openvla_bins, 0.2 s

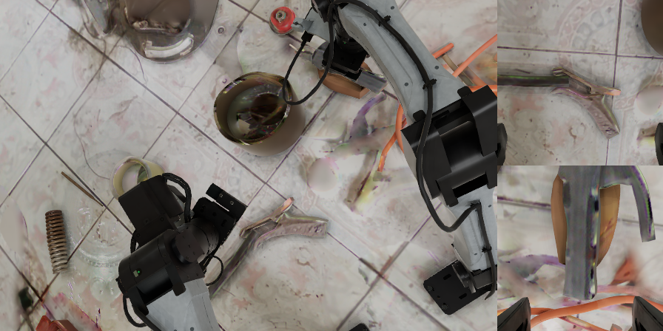R 198 -200 745, 27 13 95, 48 -88 -1, 66. L -57 104 693, 18 -4 98, 53 -84 -13, 98. Camera 868, -34 -17 -92

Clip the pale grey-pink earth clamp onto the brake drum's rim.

128 129 129 127 129 129 171 146 122 143 115 127 108 255
